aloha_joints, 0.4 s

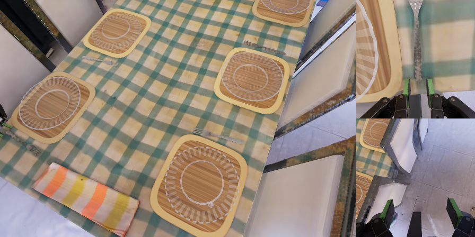R joints -3 -62 -7 -159 -3 125 -5, 352 -440 401, 48 1 -88, -1 -100 -2, 88. L joints 37 26 -3 -126 4 153 145, 460 690 18, 0 0 -100, -91 41 0, 30. Camera 240 2 665, 43 9 -90, 10 -99 -5
[0.653, 0.461, -0.060, -2.208, 0.073, 2.675, 2.536, 0.34, -0.048, -1.083, -0.130, -2.780, -0.051, 2.182, -0.094, 1.00]

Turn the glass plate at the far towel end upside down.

[0.608, 0.376, -0.053, -2.215, 0.118, 2.590, 2.501, 0.35, -0.048, -1.083, -0.130, -2.780, -0.051, 2.182, -0.094, 1.00]
